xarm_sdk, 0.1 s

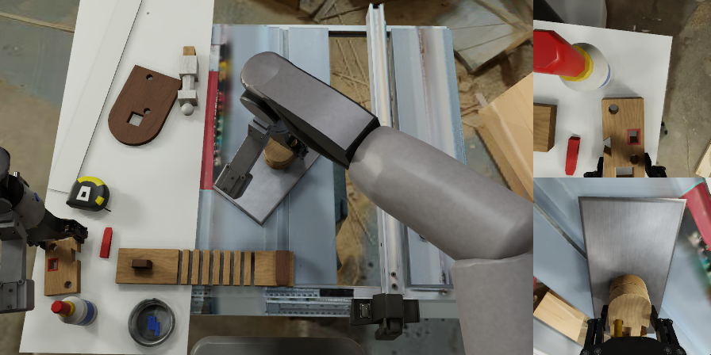R 537 6 43, 14 -10 -98, 62 79 1, 55. L 357 394 18, -9 -1 -100, -13 99 0, 55. Camera 172 32 909, 33 0 -95, 1 -100 0
right.set_servo_cartesian([537.5, 6.2, 43.1, 179.5, 9.9, 141.9])
right.set_gripper_position(666)
left.set_servo_cartesian([357.0, 394.2, 17.6, -179.8, -5.0, -172.6])
left.set_gripper_position(666)

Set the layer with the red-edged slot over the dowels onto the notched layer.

right.set_servo_cartesian([537.5, 6.1, 43.0, 179.5, 9.8, 141.8])
right.set_gripper_position(177)
left.set_gripper_position(171)
